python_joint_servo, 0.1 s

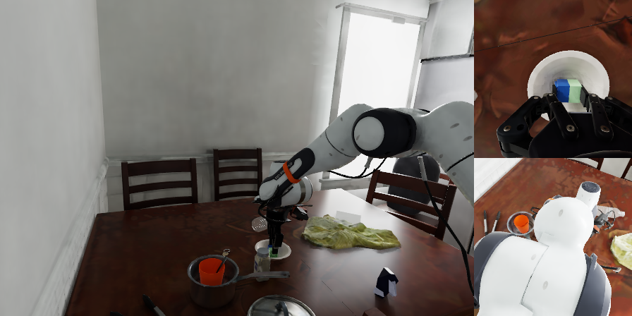R joints -25 47 2 -91 2 140 -70, 636 -285 32, 0 0 -100, -71 71 0, 43. Camera 182 570 602, 59 -77 -22, -79 -62 5
arm.servo_j([-0.438, 0.828, 0.027, -1.588, 0.030, 2.442, -1.217])
arm.gripper.move(0.043)

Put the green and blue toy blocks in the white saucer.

arm.servo_j([-0.438, 0.828, 0.027, -1.588, 0.031, 2.442, -1.218])
arm.gripper.move(0.009)
